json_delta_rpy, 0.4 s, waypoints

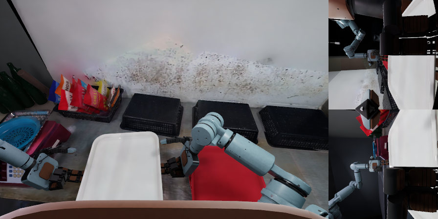R 401 10 200, 9 98 20, 49 -21 84, 126, tips -76 -51 121, -118 -193 102, -94 -207 96, -14 -81 61, 5 -92 52. L 361 363 202, 22 -95 22, -38 -29 -88, 127, tips -79 58 117, -113 201 95, -88 214 91, -12 82 60, 8 91 51. Base. Camera 59 -1 806, 71 0 -70, 1 -100 0

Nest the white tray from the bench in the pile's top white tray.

{"right": {"position": {"x": 0.0, "y": 4.0, "z": -12.0}, "rotation": {"roll": 0.9, "pitch": -0.4, "yaw": 0.5}, "grip": 0.85, "thumb": {"thumb_x": -0.5, "thumb_y": -0.3, "thumb_z": 0.0}, "index": {"index_x": 0.3, "index_y": 0.5, "index_z": 0.4}, "middle": {"middle_x": 0.0, "middle_y": 0.0, "middle_z": -0.1}, "ring": {"ring_x": 0.0, "ring_y": -0.2, "ring_z": 0.5}, "little": {"little_x": 0.0, "little_y": -0.1, "little_z": 0.4}}, "left": {"position": {"x": 0.0, "y": 4.0, "z": -14.0}, "rotation": {"roll": 0.0, "pitch": -0.1, "yaw": -0.5}, "grip": 0.84, "thumb": {"thumb_x": 0.3, "thumb_y": 0.3, "thumb_z": -0.2}, "index": {"index_x": 0.0, "index_y": -0.1, "index_z": 0.1}, "middle": {"middle_x": 0.4, "middle_y": -0.8, "middle_z": 0.7}, "ring": {"ring_x": 0.0, "ring_y": 0.2, "ring_z": 0.6}, "little": {"little_x": 0.0, "little_y": -0.1, "little_z": -0.3}}}
